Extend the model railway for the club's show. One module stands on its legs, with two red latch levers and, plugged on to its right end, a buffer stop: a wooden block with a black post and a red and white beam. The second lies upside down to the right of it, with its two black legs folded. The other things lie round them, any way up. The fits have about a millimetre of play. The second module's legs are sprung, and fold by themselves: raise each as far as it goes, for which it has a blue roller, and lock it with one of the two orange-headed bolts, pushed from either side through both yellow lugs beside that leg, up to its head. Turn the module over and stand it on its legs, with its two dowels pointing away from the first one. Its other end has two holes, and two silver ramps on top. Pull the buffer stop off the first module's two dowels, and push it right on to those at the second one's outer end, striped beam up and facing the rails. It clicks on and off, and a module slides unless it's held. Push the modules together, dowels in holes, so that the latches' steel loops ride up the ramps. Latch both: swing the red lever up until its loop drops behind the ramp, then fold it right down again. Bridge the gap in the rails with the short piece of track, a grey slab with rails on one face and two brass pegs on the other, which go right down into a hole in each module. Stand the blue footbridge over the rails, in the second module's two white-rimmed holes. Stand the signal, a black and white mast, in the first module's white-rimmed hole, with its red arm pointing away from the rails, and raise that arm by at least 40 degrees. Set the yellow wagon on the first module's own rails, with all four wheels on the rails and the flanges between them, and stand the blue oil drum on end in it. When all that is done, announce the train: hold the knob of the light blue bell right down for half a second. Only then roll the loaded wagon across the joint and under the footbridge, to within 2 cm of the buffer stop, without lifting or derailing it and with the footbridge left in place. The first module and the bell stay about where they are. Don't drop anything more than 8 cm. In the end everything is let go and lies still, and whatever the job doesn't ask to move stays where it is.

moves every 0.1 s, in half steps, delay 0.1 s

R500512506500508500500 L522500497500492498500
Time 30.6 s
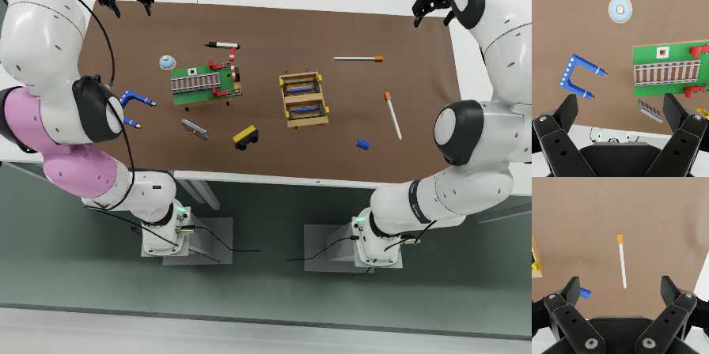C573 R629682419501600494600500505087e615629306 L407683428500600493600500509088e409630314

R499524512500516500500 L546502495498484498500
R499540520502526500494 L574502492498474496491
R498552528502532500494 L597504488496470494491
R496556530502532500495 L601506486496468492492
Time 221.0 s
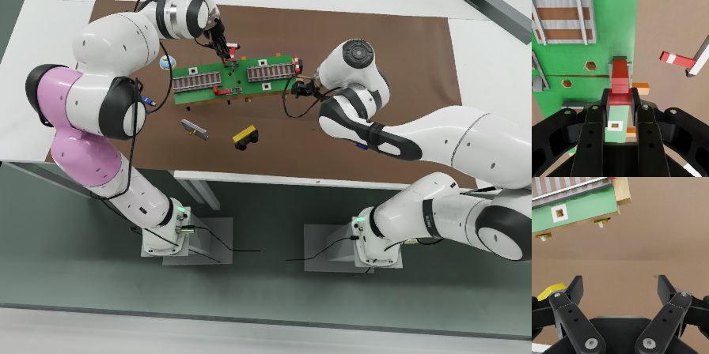C573 R542719381484594530598519495082e623629271 L470731435525597505482499598025e418632323

L467502486
L467506486
L465508486
L467512486
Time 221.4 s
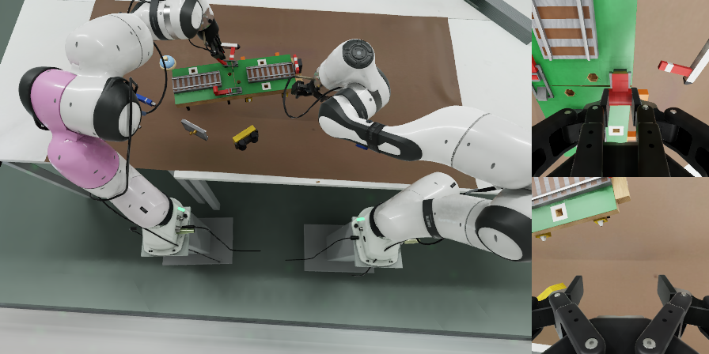C573 R542719381484594530598519495082e623629271 L466731434524597505483499598025e417632321

L469514486
L475518487
L477518487
L481520489
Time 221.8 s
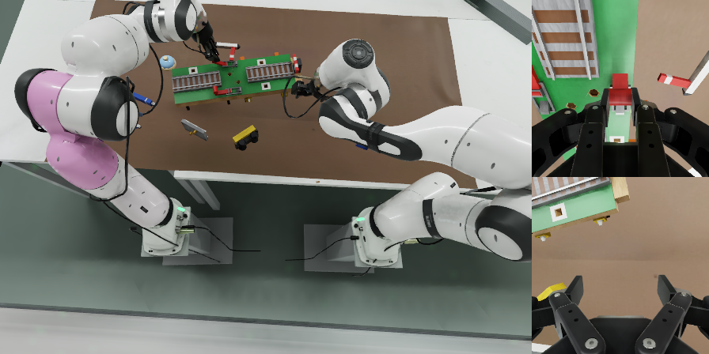C573 R542719381484594530598519495082e623629271 L461734433524597504483500599025e415631321

L483522489
L487522489
L491520490502502494490
L496518492502502494490
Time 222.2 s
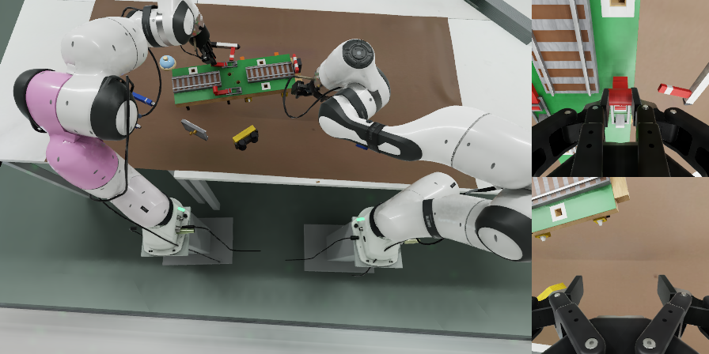C573 R542719381484594530598519495082e623629271 L457737432523597504483500599025e415631321

L498518492502502494490
L500520494502502494490
L502522494502502494490
L504518496502502492490
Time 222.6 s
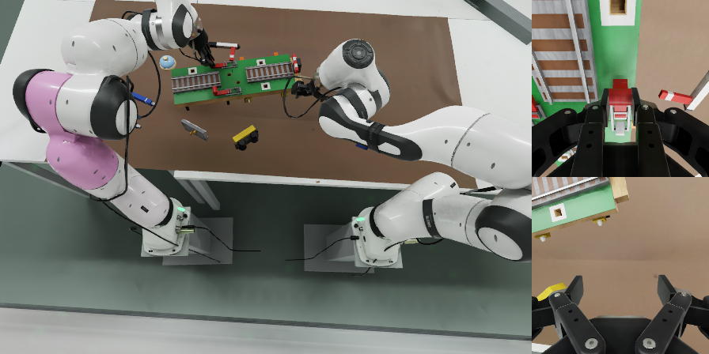C573 R542719381484594530598519495082e623629271 L456740432523597504483499599025e415631321

L508514496502502492490
L508512498502502494490
L510510497502502494490
L510510497502502494490
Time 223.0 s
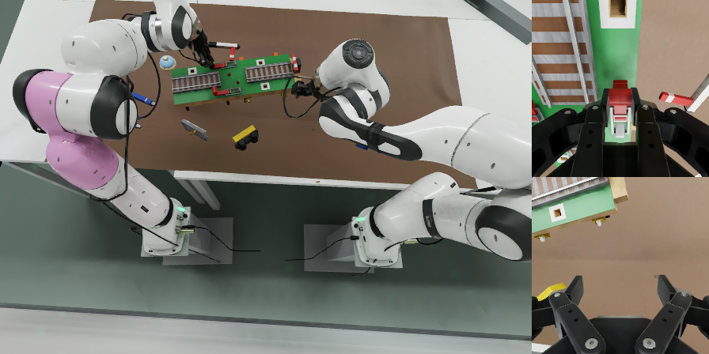C573 R542719381484594530598519495082e623629271 L455740432523597505483499598025e415631321

L510510497502502494490
L508510498
L508510496
L508510496
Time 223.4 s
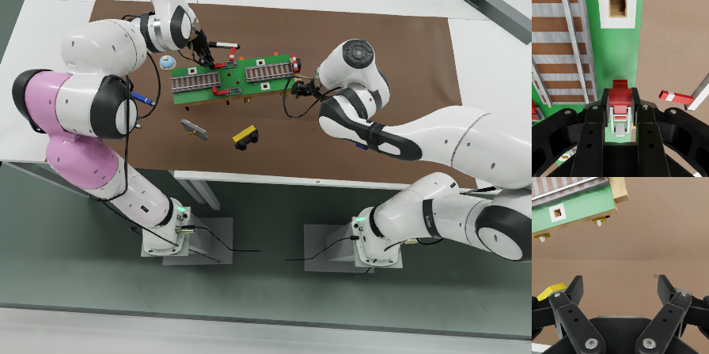C573 R542719381484594530598519495082e623629271 L455740432525597505483500599025e415631321

L508510496
R476506495502492500500 L504508498
R453512491504484500500 L500504500500500500490
R427520486508476500493 L500504500
R411528485508468498493 L500504500
R405534487510466497493 L500504498
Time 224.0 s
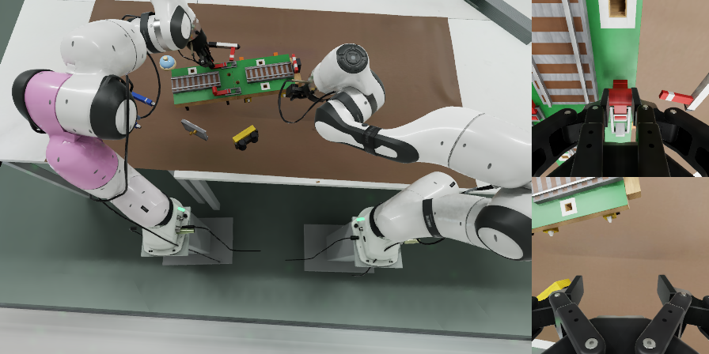C573 R536719379482593531598519501078e622628273 L455740432525597505483500599024e414631321

R403536490510464497492 L500504500500500500522
R403532494510462497492 L500504500500500500522
R401530494510462495493 L500504498500500500522
R424522500508470496500 L500504500500500500514
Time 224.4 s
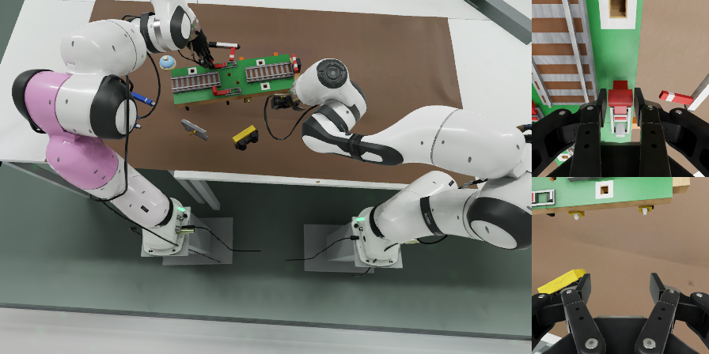C573 R522724375477592532597518518067e618627278 L455741432525597505483500599038e414631321

R422522498508472498493 L502490502
R418522499508470498493 L502476502
R408524495510466497493 L500466502
R424520496508472498500 L500464502
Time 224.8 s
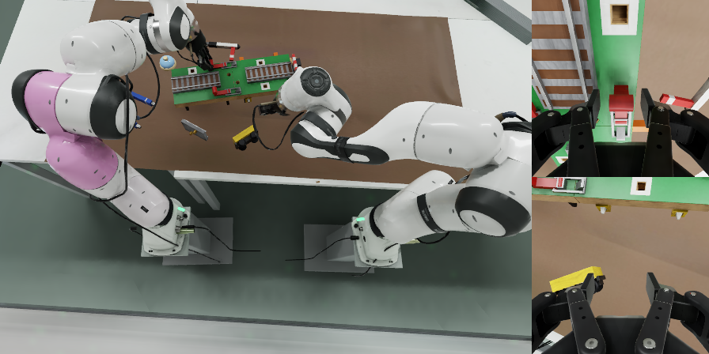C573 R511728374474591533594516532060e612627284 L454741431525597504483500599046e414631321

R420522497506470498500 L498456498
R416524497508468498500 L494448496
R406526495510466497500 L490442493
R422522498508472498500 L490448493
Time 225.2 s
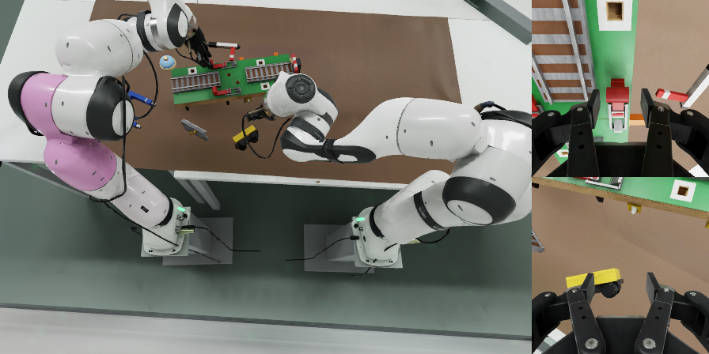C573 R500731371470590532588514545060e606627289 L454738432526596506483498599046e413631319

R418524497506472498489 L489450491
R414524497508468498489 L489452491
R404526496510466499490 L489452491
R422522496508472500500 L490458493
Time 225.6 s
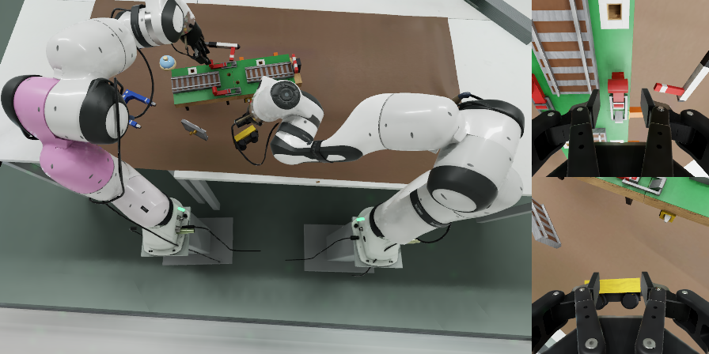C573 R489734369467589531582511557049e600628295 L453733432527596506484498599046e411630317

R418526497508470500500 L492466492
R414526497508468498500 L494474494
R404526496510466497500 L494480494496498504500
R418522497508472500500 L494482494496498504500
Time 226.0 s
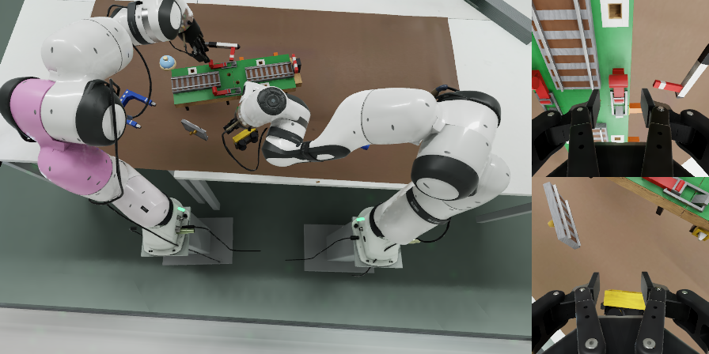C573 R478737367463588530573508568049e593630301 L453730432527596506484498599046e410630316

R416522497506472500500 L494482494496498504500
R422522498508472500500 L494482494496498504500
R424520498508472500500 L496482496
R430518498508476500500 L498488496
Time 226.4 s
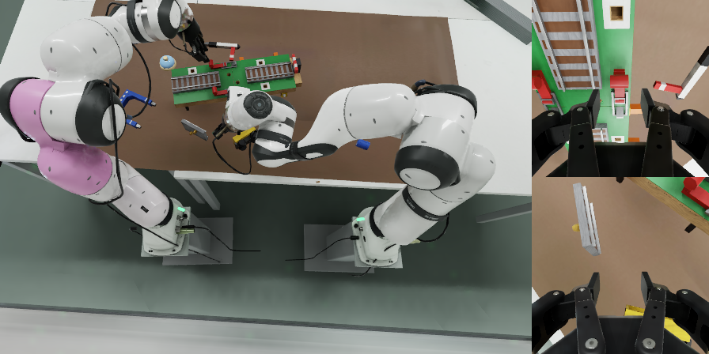C573 R467740365460587528564505577049e587633307 L452729431526596505484499599046e410630316

R440516501506480500500 L498494498
R450514503504482500500
R456510505504484500500
R462508504504486500500
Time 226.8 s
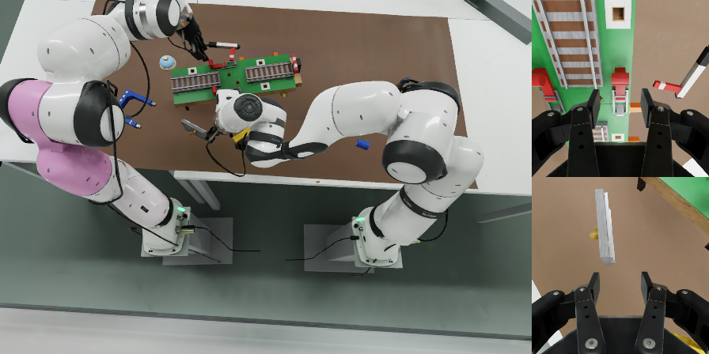C573 R460743364458587526557503582049e582636310 L452727431525597505483499599046e410630315

R466506504504488500500
R468508502504488500500
R470508502504488500500
R470508502504488500500
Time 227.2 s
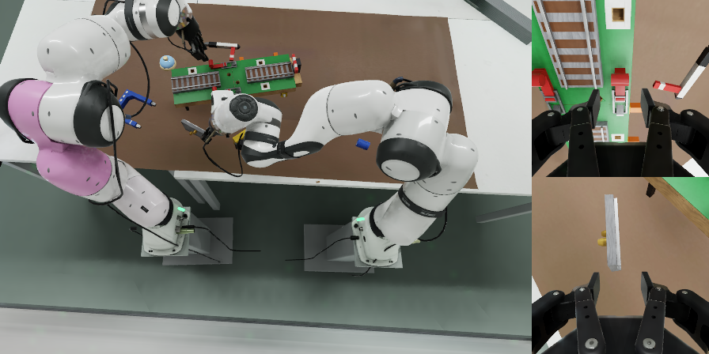C573 R456743363457587525554502584049e580638312 L452727431525597505483499599046e410630315

R474506503504490500500
R480504505504492500500
R484504507502494500500
R488502507502494500500
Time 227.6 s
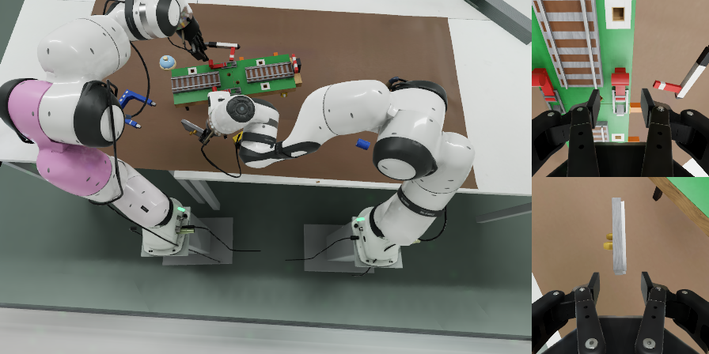C573 R454744363457587525552501585049e579638313 L452727431525597505483499599046e410630315

R490502507
R490502507
R492502506
R494502504
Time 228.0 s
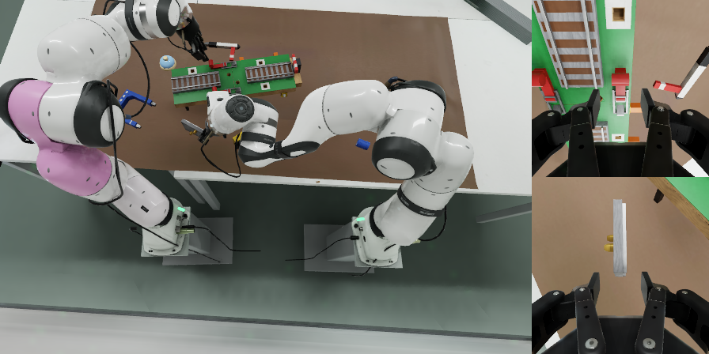C573 R453744363457587525551501586049e579639313 L452727431525597505483500599046e410630315

R496502504
hold
hold
hold
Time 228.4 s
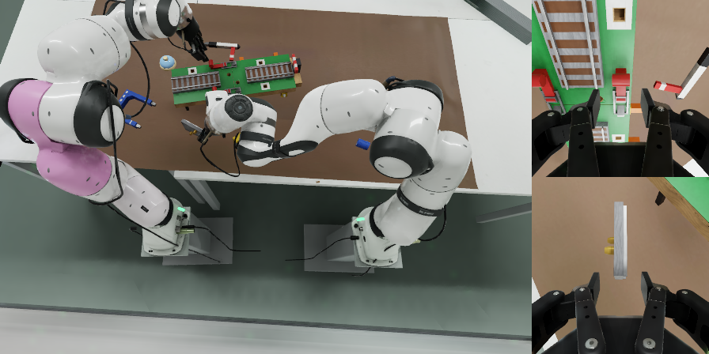C573 R453745364456587525550500587049e578639314 L452728431525597505483500599046e410630315

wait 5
R498508500
R494518502
R488528505
R484534509
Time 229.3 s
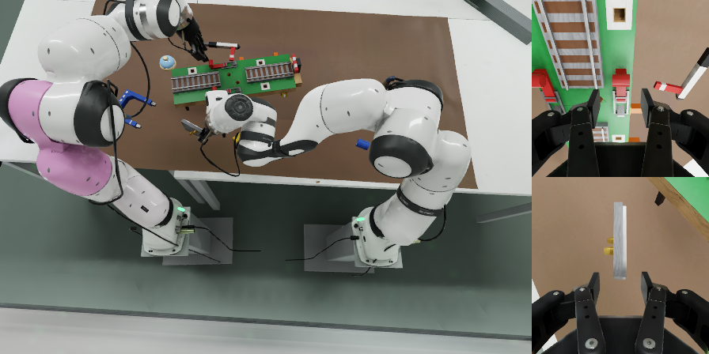C573 R452745364456587524550501587049e577640314 L452728431525597504483500599046e410630315

R483534511
R483528513
R483522511
R484518509
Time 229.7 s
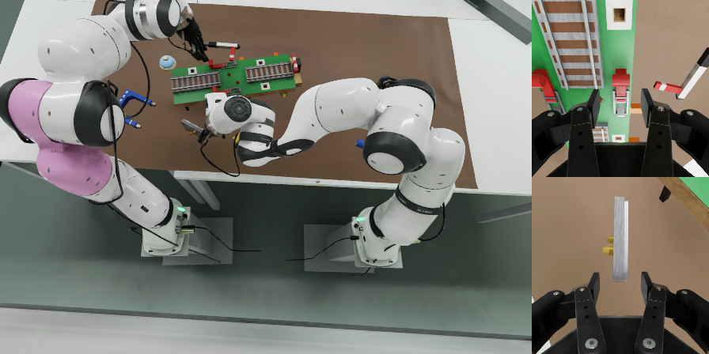C573 R451750365456587523548501587049e575642316 L452728431525597505483500599046e410630315

R484518509
R484518507
R484518507
R488512507
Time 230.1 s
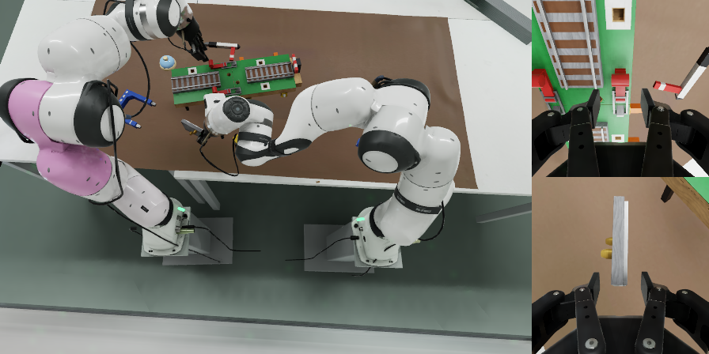C573 R450752365456587523548501588049e574643318 L452728431525597505483499599046e410630315

R490508505
R492504504
R494502504
R494502502
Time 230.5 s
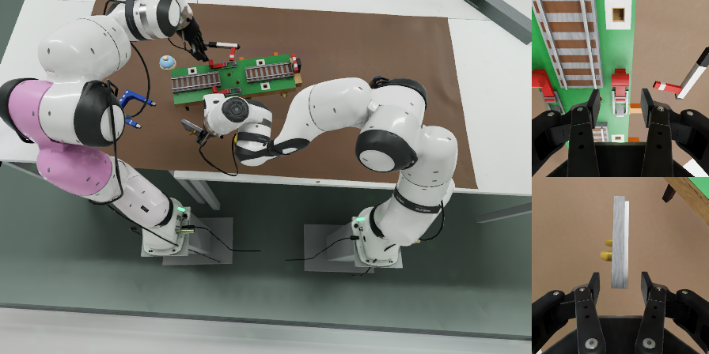C573 R449753366456587523548501588049e573644318 L452728431525597505483499599046e410630316

R494502502
R494502500
R496502500
hold
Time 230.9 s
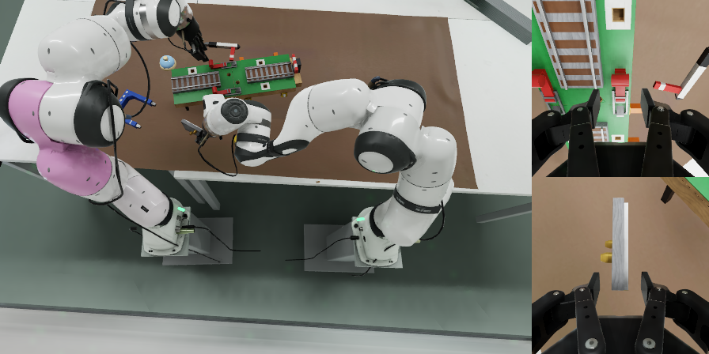C573 R449753366456587524549501587049e572645318 L452728431525597505483499599046e410630316

hold
hold
hold
hold
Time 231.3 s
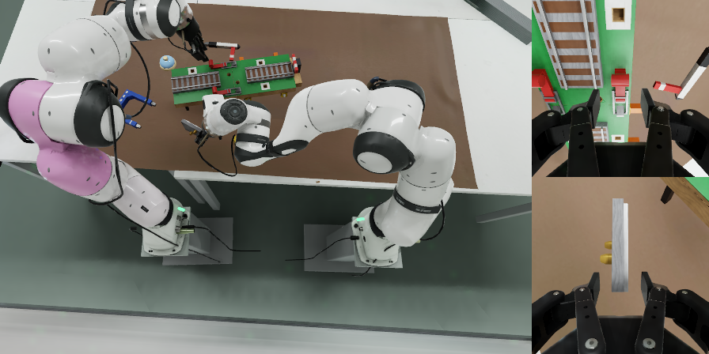C573 R448753366456587525550500587049e572645318 L452728431525597505483499599046e410630316

hold
R500500500500500500460
R500500500500500500460
R500500500500500500460
R500500500500500500468
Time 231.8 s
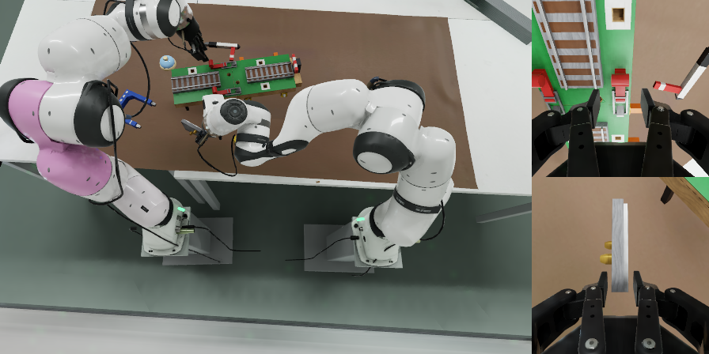C573 R448753366456587525550500587025e572645318 L452728431525597505483499599046e410630316

R500500500500500500481
R500500500500500500482
R500500500500500500482
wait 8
R500478500 L507484482494506500508
R500458500 L512470465490512503508
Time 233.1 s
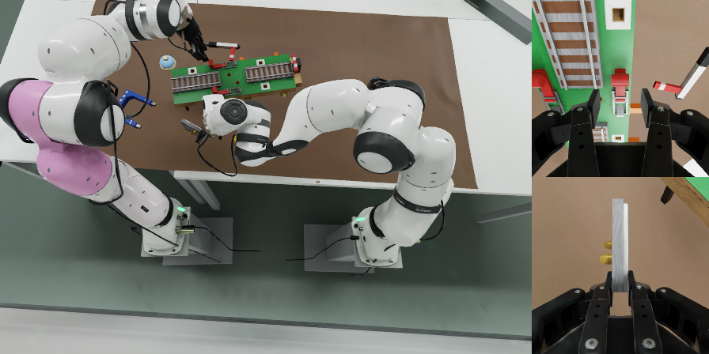C573 R448753366456587525550500587018e572645318 L452728431525597505484499599046e410630315

R506434504506498498490 L522442433480522505523
R518416505512494493490 L527418408474528507516
R531420508519492487490 L524408400472530508523
R541430510525488485490 L521410405476530507510
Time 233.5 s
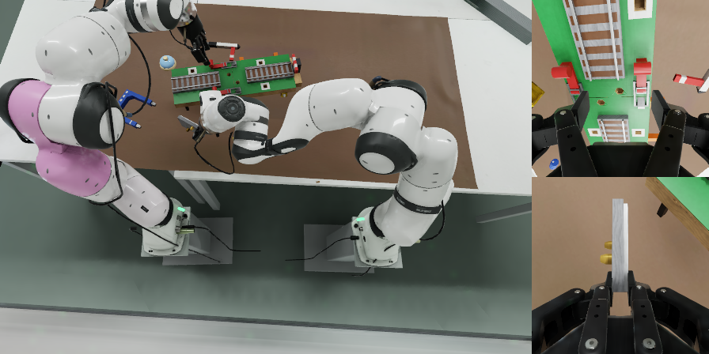C573 R447747368456586527549498587018e573644317 L456722423523597493494509599068e410630315

R545444509529488482490 L515418409478528507508
R540462504521492485490 L506444434484520505500
R542468504521494485490 L506446434482520507511
R544468505523494485490 L506444430480522507511
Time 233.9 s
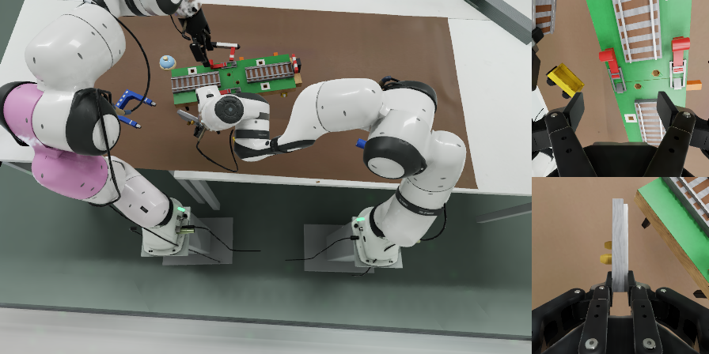C573 R449740370459584535544484589018e575641314 L460711412520596480506519598077e409629312

R547464509527492484490 L512436421478524509510
R544466503519496487490 L509446439484518507500
R550458507525494485490 L509466439486516507500
R557452511533492480490 L506486436486516507500
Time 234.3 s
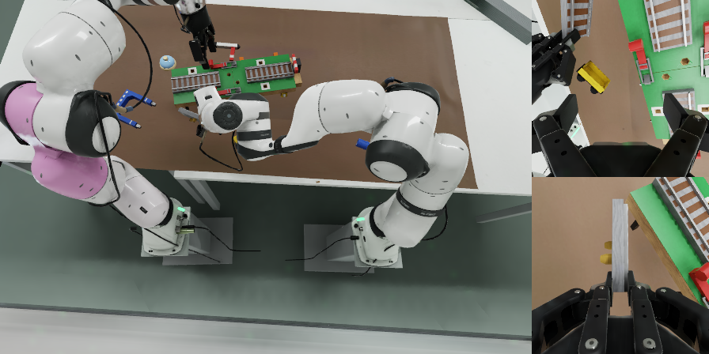C573 R451738372462582543538472588018e576640312 L463704403516594470515528595088e409629312

R563446514539488478490 L503512440488514507500
R567442514541488478490 L499530448492508504500
R569440514543488478490 L494530460496504504500
R571440516543488476490 L488522471
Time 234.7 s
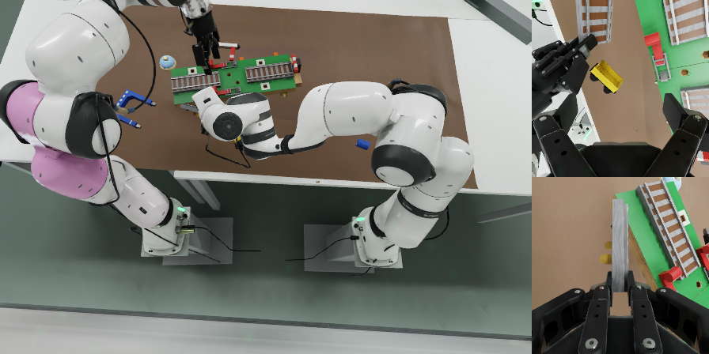C573 R455733376466576556528452583018e578638309 L465705397513593465520532592088e410629312

R571442514543488476490 L489510479
R571442514543488476490 L491502482
R571442514543488478490 L491500484
R571442514543488478490 L491498484
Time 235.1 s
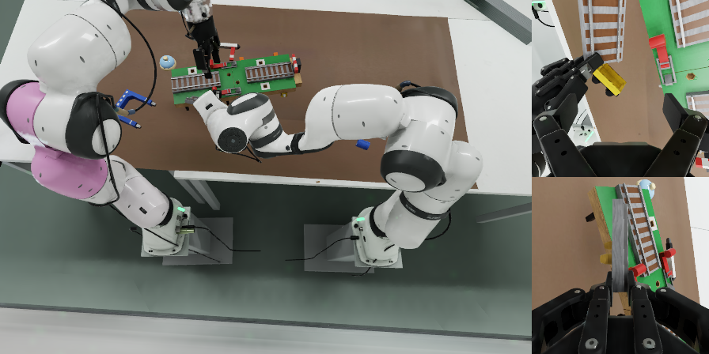C573 R461726381469565569515432571018e581635306 L465707396512592463520534592088e410629312

R571442514543488478490 L491498484
R569444512541490480490 L493498488
R560452507531492484490 L496498492
R556458503525494487490
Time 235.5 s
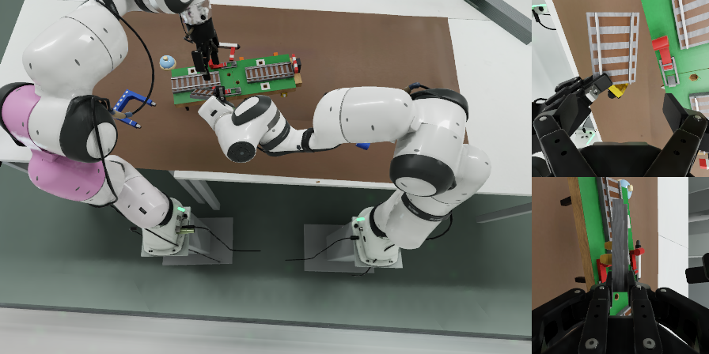C573 R466720385469553579502417556018e585633303 L464707394511593464521533592088e408629310

R552460501523496487490
R550462501521496489490 L500502504
R548466499519498489490 L502502504
R544470497516498491490 L502502504
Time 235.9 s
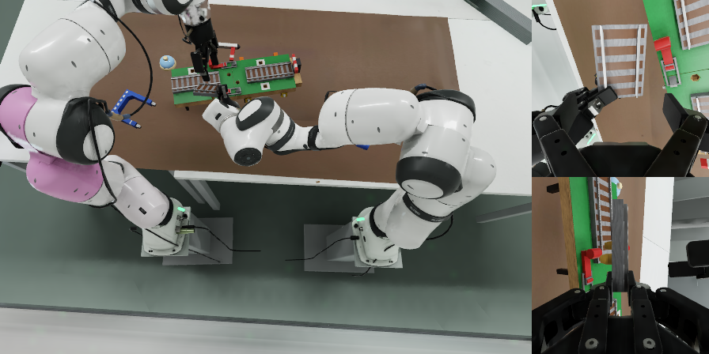C573 R468717386468546583495412547018e587632302 L463707394511593465521532592088e408629309

R544470497516498491490 L502502504
R544468497518498491490 L500502504
R544468499518498491490 L500502504
R542472496514500493490 L500502504
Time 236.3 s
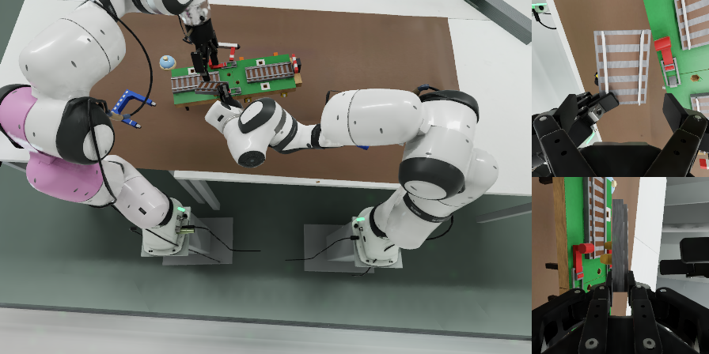C573 R470715388468541585491409540018e588632302 L463707394512593465520533592088e408629309

R538476492508502496490 L500502504
R536478492506502498490 L502502504
R533478490506502498490
R534480492
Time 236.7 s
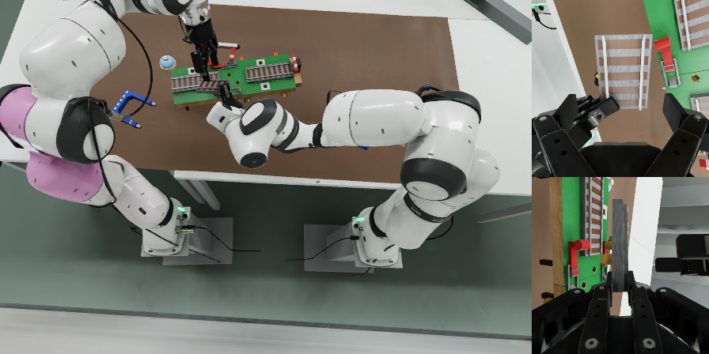C573 R471714388467539586489408538018e589632301 L463707394511593465520533592088e408629309

R534480492
R529482490 L500496502
R522484493 L500496502
R514490495 L500496502
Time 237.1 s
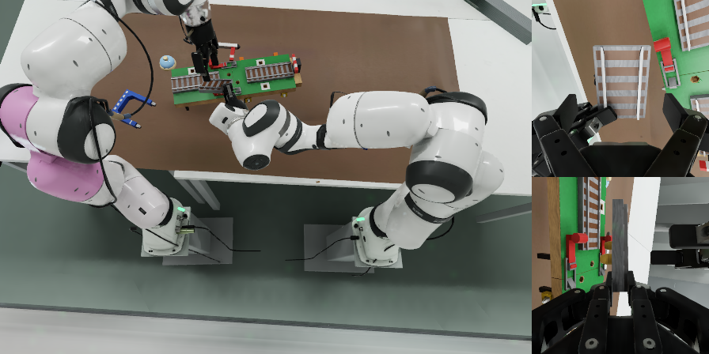C573 R474712387468538587489407536018e591631300 L463707394511593464520533592088e408629309

R504498500 L500496502
R498504502
R494506504
R492506502
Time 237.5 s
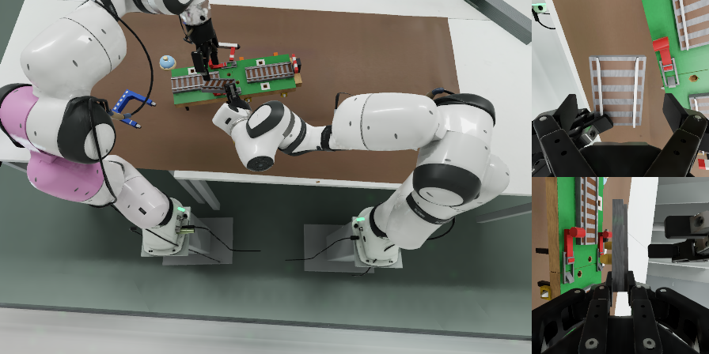C573 R476711386468537587489407536018e593630298 L464707394511593465520533592088e408629309

R492504502
R492504502
R492504502
R492504502
R492504502
R492504502
R492504504
R492502504
R494500502
R496500502
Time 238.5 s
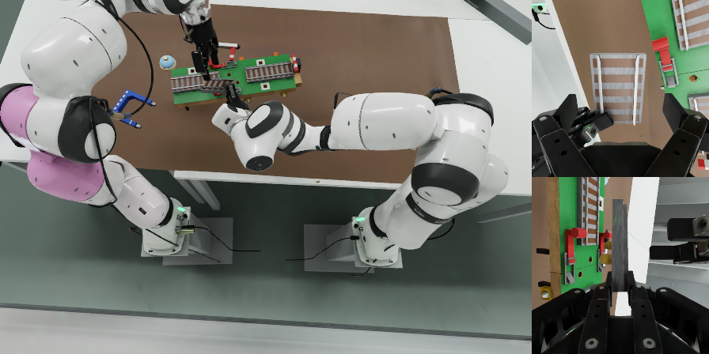C573 R475711387468537587489407536018e592630299 L464707394511593465520533592088e408629310

hold
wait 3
L502508496498502500500
L504516492494502500500
L505526488494502500500
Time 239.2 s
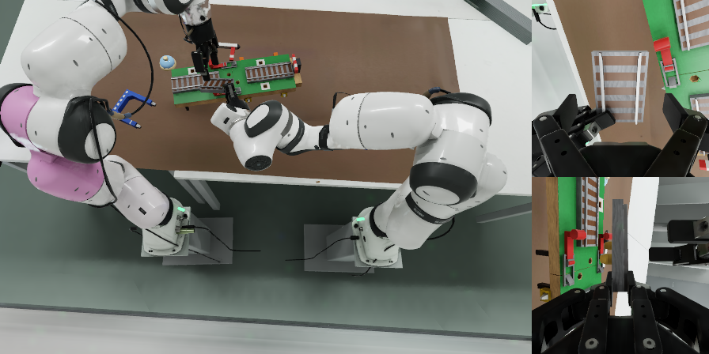C573 R475711387468537587489407536018e592630299 L463707394511593464520533592088e408629310

L507534486
L507528488
L507528486
L509526483
